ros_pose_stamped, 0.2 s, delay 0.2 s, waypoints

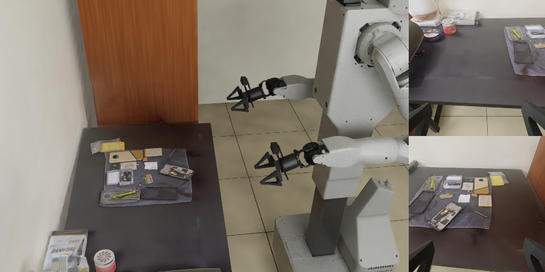R 455 -243 274, 95 2 -33, 2 -100 1, 89. L 439 246 245, 92 -1 -38, -2 -100 -1, 89. Base. Camera 832 1498 1306, -12 -82 -56, -99 14 0
right_pose: {position: {x: 0.4548, y: -0.2429, z: 0.2735}, orientation: {x: -0.814, y: -0.012, z: -0.581, w: 0.003}}
right_gripper: {position: 0.0890}
left_pose: {position: {x: 0.4391, y: 0.2457, z: 0.2450}, orientation: {x: -0.831, y: 0.011, z: -0.557, w: 0.001}}
left_gripper: {position: 0.0891}
base: {forward: 0.0000, left: 0.0000, turn_left: 0.000}

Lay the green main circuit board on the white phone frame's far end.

right_pose: {position: {x: 0.4549, y: -0.2429, z: 0.2734}, orientation: {x: -0.814, y: -0.012, z: -0.581, w: 0.003}}
left_pose: {position: {x: 0.4393, y: 0.2460, z: 0.2451}, orientation: {x: -0.830, y: 0.011, z: -0.557, w: 0.001}}
base: {forward: 0.0187, left: 0.0065, turn_left: 0.015}
